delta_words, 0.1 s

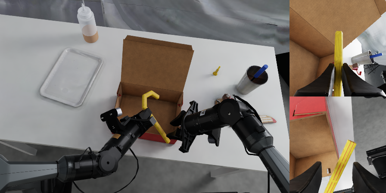R 122 670 191, -54 84 4, -30 -15 -94, 39. L 34 652 240, 52 39 76, 62 -78 -2, 10. Camera 851, 4 91 41, 100 -5 0

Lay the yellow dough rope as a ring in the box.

R down 5 near 12 tipnear 2 ccw 1 open 1 L down 1 near 1 tipaway 0 close 10
